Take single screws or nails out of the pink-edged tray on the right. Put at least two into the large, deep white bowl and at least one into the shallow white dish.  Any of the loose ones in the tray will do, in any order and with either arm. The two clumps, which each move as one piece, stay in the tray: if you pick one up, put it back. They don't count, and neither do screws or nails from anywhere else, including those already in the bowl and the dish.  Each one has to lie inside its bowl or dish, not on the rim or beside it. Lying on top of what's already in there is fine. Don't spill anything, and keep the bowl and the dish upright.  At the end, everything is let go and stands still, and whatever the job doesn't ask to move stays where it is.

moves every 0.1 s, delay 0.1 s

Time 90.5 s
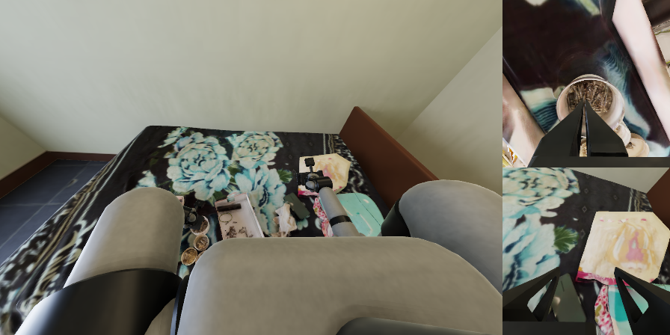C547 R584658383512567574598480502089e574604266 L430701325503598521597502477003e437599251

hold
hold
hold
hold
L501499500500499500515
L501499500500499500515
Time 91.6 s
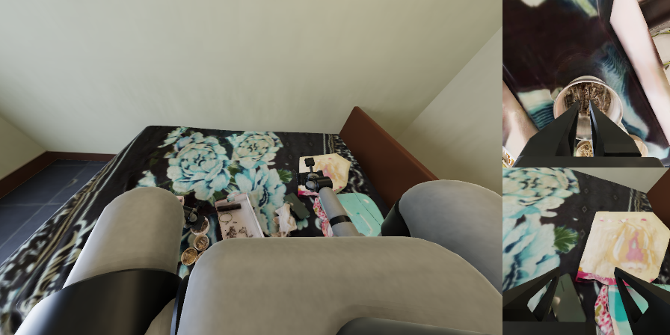C547 R584658383512567574598480502089e574604266 L431701326504598521597501477017e438600251

L501484498
L508473493498498500500
L512468485496496501500
L531478480495495500500
L540491474493494500500
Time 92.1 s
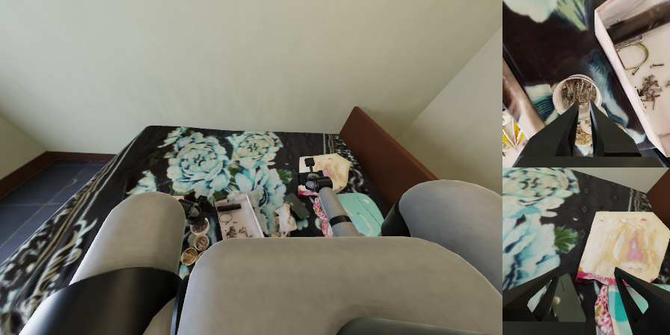C547 R584658383512567574598480502089e574604266 L437689325503598519598501479017e438600246

L549500471492493499500
L552501474493493498500
L553501476494494498500
L553501475494494498500
L548504477494494498500
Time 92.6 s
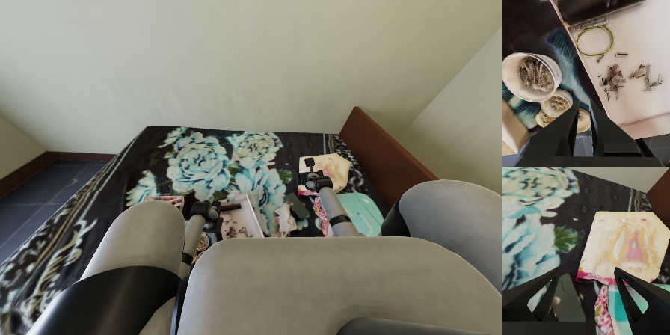C547 R584658383512567574598480502089e574604266 L460688313502600508600499491017e453608240

L542507478494494499500
L531515483494495500500
L524523485495496500500
L511524491497498501500e521501502
L506521496e515501502
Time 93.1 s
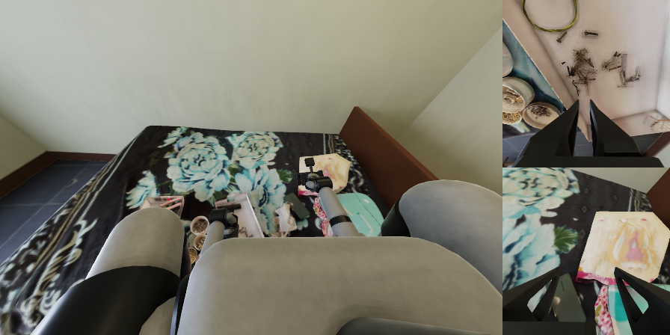C547 R584658383512567574598480502089e574604266 L477695306503600500600497499017e469612239

L505515498
L502510499
L500504500
hold
L499499503
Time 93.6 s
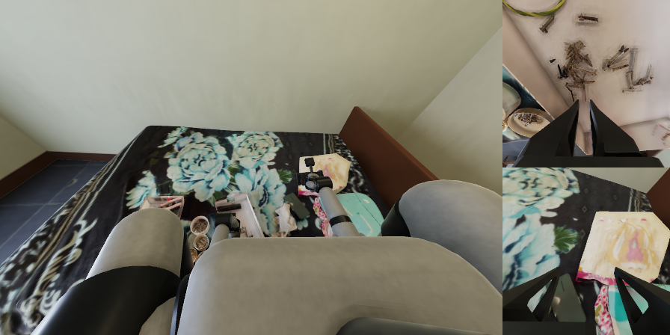C547 R584658383512567574598480502089e574604266 L478702304503600499600497500017e473613240

L499499502
L499499502
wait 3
L500503501
L500507501
L501505500
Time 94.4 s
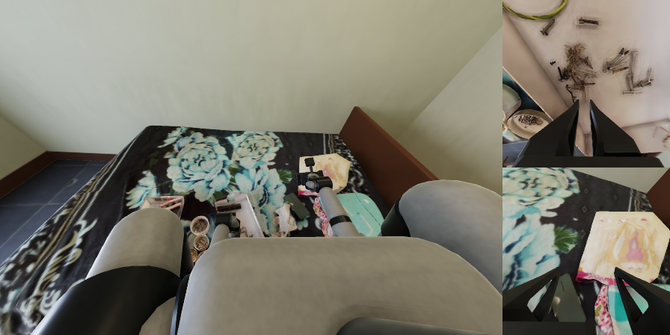C547 R584658383512567574598480502089e574604266 L478703304503600499600497500017e473613240

L501503500
L500504501
L500504500e507500500
L501504500500499500500e508500500
L502505499
